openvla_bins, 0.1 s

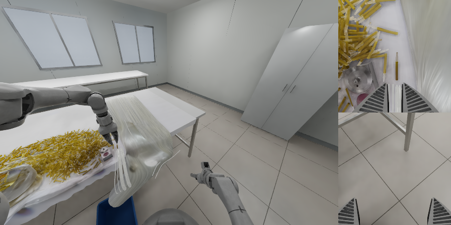R 239 503 785, -2 46 89, 100 3 1, 119. L -398 216 706, -1 85 53, 87 -25 43, 23. Base. Camera 644, 1 -84 -54

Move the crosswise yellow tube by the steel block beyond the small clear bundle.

128 128 128 128 128 128 253 130 123 128 130 129 128 52 128 128 128
